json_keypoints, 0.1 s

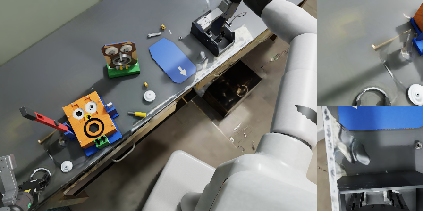R 301 -626 34, 10 24 -97, 91 -42 -1, 43. L 591 204 25, 35 -35 -87, -71 -70 0, 49. Camera 193 22 965, 16 -28 -95, -87 -49 0
{"right": {"points": [289.6, -654.0, 150.4, 273.0, -612.4, 34.7, 329.8, -638.9, 34.0]}, "left": {"points": [548.4, 246.8, 129.3, 566.0, 180.1, 25.2, 615.3, 228.6, 25.4]}}

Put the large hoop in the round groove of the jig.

{"right": {"points": [287.7, -662.8, 182.7, 271.3, -621.2, 66.8, 329.1, -648.4, 66.5]}, "left": {"points": [548.3, 246.6, 137.1, 558.2, 172.6, 32.9, 622.6, 236.0, 33.2]}}
